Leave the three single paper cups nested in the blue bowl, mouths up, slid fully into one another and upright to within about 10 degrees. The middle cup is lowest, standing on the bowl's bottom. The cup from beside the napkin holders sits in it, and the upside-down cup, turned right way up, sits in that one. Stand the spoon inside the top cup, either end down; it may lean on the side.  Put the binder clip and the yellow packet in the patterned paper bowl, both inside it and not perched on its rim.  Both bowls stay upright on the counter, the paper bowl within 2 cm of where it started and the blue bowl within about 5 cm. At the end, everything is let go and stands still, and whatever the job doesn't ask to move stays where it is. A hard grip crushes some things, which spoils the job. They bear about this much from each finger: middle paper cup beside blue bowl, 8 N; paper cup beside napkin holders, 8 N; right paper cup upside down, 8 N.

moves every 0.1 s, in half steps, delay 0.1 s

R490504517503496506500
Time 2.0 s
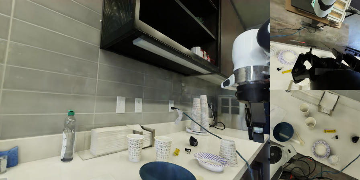C495 R593529347495599487442487420082e672441265

R482510534505494509500
R457522580513486523500
R440534618518478534500
R423544646522470544500
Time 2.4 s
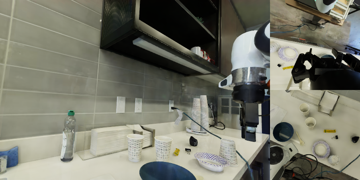C495 R589530354489599492445487417082e670440268

R415552662522468548500
R408554669524466549500
R407552677526466547500
R407548679526466545500
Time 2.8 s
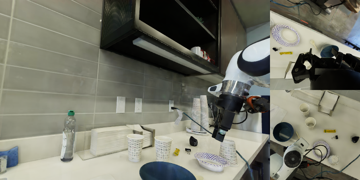C495 R579536373467595501459486410082e666435281

R433536639520476530500
R438534635521478526500
R451520607520482518500
R444520616521480524500
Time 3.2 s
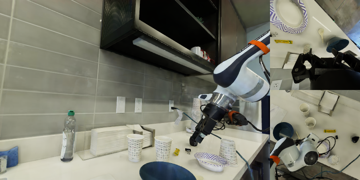C495 R567543394446584503475488404082e653432302

R456514598520484518500
R446522617523480525500
R455516594518484518500
R459514590518484516500
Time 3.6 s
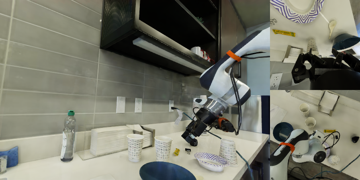C495 R561546406436576506483493402082e638432311

R462514581518486512500
R469508560513488508500
R483506542509492505500
R492500529506494503500
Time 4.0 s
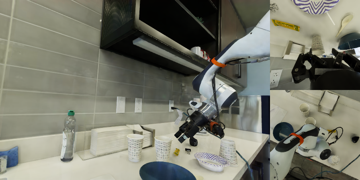C495 R557548415431572507488498401082e624435315

R494494519505496505500
R496490515503496506500
R495488511503498506500
R497492510
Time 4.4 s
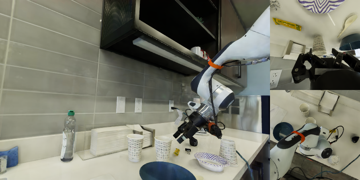C495 R556549417431572506490499401082e620436316

R497496506
hold
hold
hold
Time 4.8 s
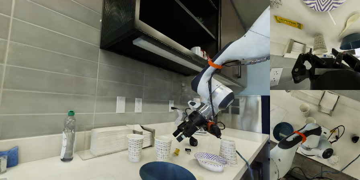C495 R556548418430571507490500400082e620437317

hold
hold
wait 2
R494510499
R488522499
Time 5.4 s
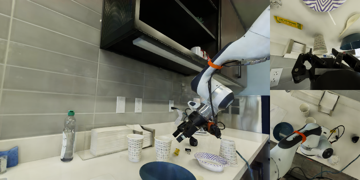C495 R556548418430571507490500400082e620437317

R476546501
R468568504
R463574507
R459574511
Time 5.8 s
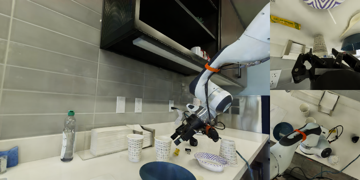C495 R553551418429570507490500401082e616438318

R459554513
R457534513
R465518512
R471506512
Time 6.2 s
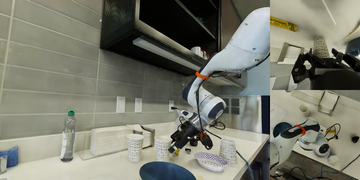C495 R546561418430571507490500400082e606443321

R485502508
R493500507
R499500504
hold
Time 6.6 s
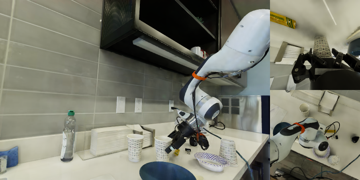C495 R543561419430571507491501400082e604445321

R500500502498502500494
R500500500498502500494
hold
hold
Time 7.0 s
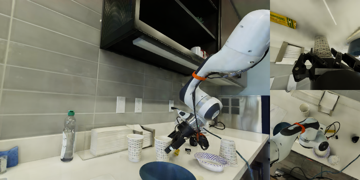C495 R543562420430571507491501400076e604445321

hold
hold
hold
hold
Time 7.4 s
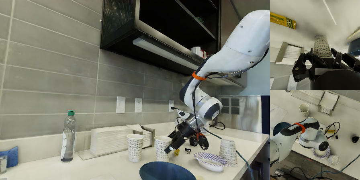C495 R543562420430571507491500400076e604445322

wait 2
R500492500
R500484500
R500476500
R502470498
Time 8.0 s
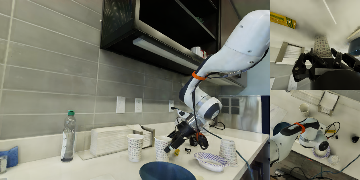C495 R543561420429571507490500401076e604445322

R505460495
R507452493
R506422483502496498500
R505394471502492498500
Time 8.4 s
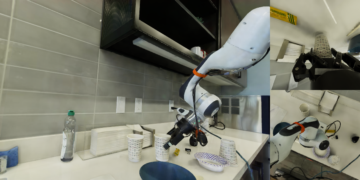C495 R542557421429570507490499401076e606444321

R494396420502480498500
R486410373500470500500
R483440327500462500500
R483464301498458500500
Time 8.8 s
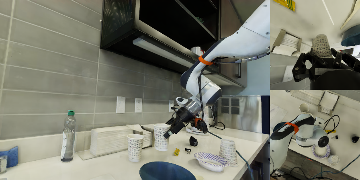C495 R540544416430571502497501400076e616438316

R482476289498454500500
R482480287500452502500
R485478294500454502500
R486480302500456502500
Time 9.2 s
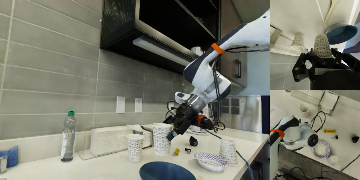C495 R534539386432571484522500402076e632432310

R495484341500464502500
R501488377502472500500
R509496424502484500500
R515500456502492500500
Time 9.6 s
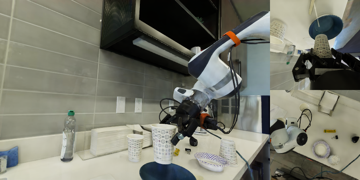C495 R530536365435570472539500408076e641431306

R515504474
R516506482
R514508484
R512508486
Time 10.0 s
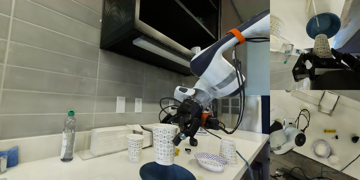C495 R530535362435570471540500409076e644431306

R510506487
R507502491
R503500496
hold
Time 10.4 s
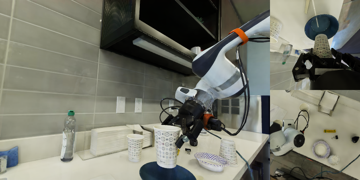C495 R532536360436571471542500409076e645431306

hold
hold
hold
hold
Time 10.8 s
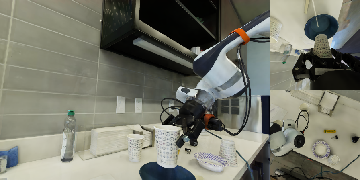C495 R532536360435571471541500409076e646431306

hold
R498512502
R498524500
R494554501
R490584501
R488602503
R487612506
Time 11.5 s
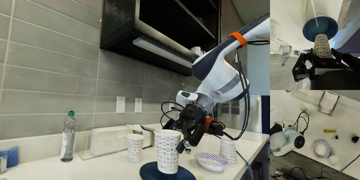C495 R532541359435570470541499409076e643431307

R487596510
R487578512
R488558514
R486546516
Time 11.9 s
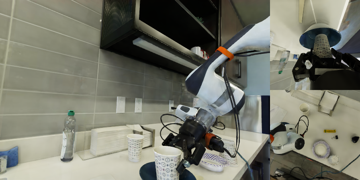C495 R532554358437571470541498409076e632432308

R484534518503498506500
R484526516503498506500
R484516514501498506500
R483510512501498506500
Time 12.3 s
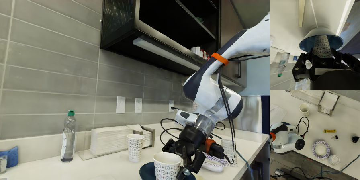C495 R532559358437572471540499409076e627433308

R483504510501498506500
R485504510501498506500
R485504510501498506500
R485504510501498506500
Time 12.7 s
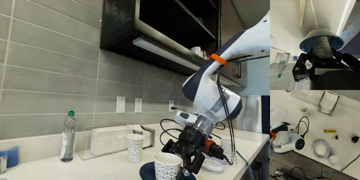C495 R532560358437572471540499409076e626433308

R487504510
R493504509
R497502506
R500502504
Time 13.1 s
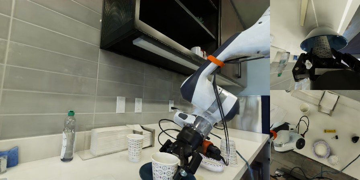C495 R530560359436571471541500409076e623434308

hold
hold
R502496498
R500496496
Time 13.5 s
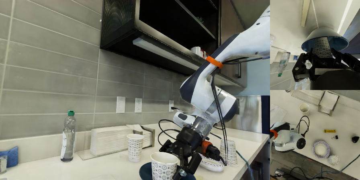C495 R530561360436571471541500409076e622434309

R500496496
R500496496
R500496496
R500496496
R501496496
R502496498
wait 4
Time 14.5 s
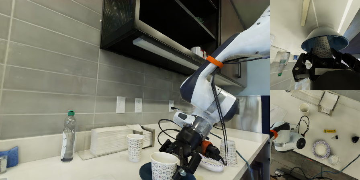C495 R530560360435571471541500409076e623434309

R504502498
R504502498
R504504498
R504502498
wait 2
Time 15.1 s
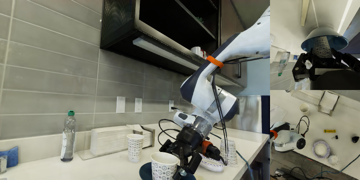C495 R530560360435570471541500409076e623434309

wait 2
R500502500500500500506
R500502500500500500506
R500502500500500500505
hold
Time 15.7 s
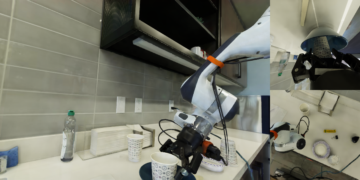C495 R530560359435570471541500409083e623434309

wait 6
R509500505
R519500510
R532498516
R540496517
R544492517
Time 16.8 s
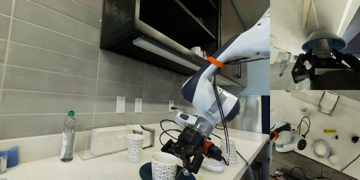C495 R532561361435571471540500408083e623434309

R542490513
R539478509
R537470508498494502500
R547442518498496502500
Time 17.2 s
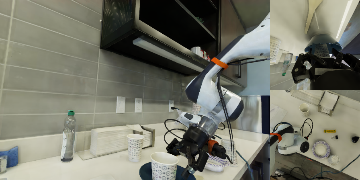C495 R538560364436572473540500408083e627433309

R556416531496500502500
R526394567497514504500
R494378597495526507500
R454398631495536505500
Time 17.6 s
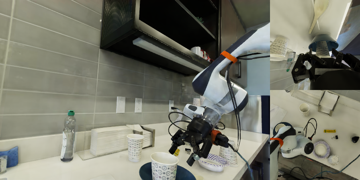C495 R544550372435572475537501407083e636432309

R428428654496540500500
R414474670498544496500
R403510681497548494500
R404552683499546492500
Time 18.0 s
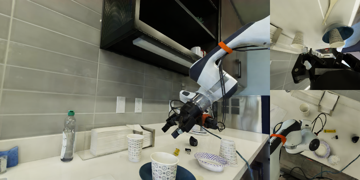C495 R536536391428568488517501401083e633433310

R403580681499544490500
R418584649501534490500
R432578617501526492500
R451556577501516494500
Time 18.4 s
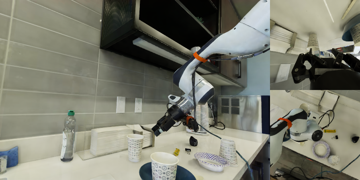C495 R527541411428569502497499400083e614438315

R466530549502508498500
R476512531
R481502523
R484500516
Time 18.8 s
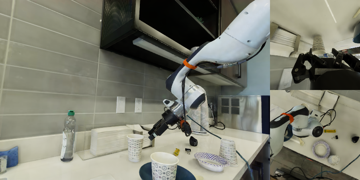C495 R523548419430571506491500400083e604444319

R483502512
R485506508
R489508505
R494508503
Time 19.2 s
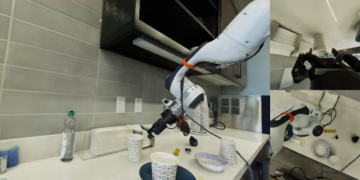C495 R522547420429570507491501400083e604444319

R498504502
hold
R502496498
R502494498
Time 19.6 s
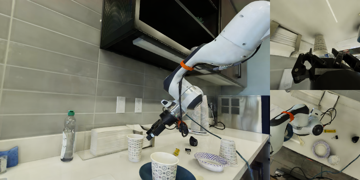C495 R521549421430571507490501400083e602446320

R501496496
R501496496
R501496496
R501496496
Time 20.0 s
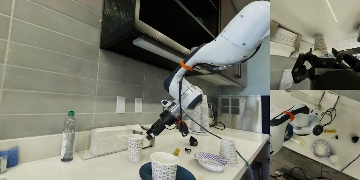C495 R521548421430571507491501400083e602446320

R501496496
R502496498
R496508499
R490520497
R478544501
R468568502
R461580507
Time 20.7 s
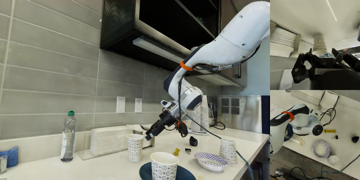C495 R520549421429570506490499400083e602446320

R457582513
R454564518505498495500
R452546520505498495500
R458528521506498497500
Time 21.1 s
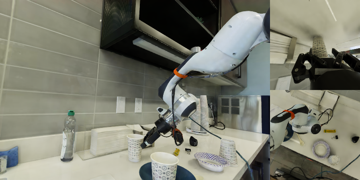C495 R513559419429570505490497401083e595451322

R466520520506500497500
R480516519
R488516516
R494514515
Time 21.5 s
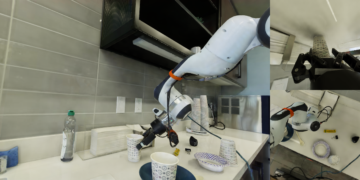C495 R509560420429570505492499400083e593454323

R496514513
R497514512502504498494
R497516510502504498494
R497514510
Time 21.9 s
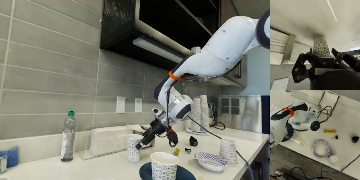C495 R509560421429570505492499400079e592454324

R497512506
R499506504
hold
hold
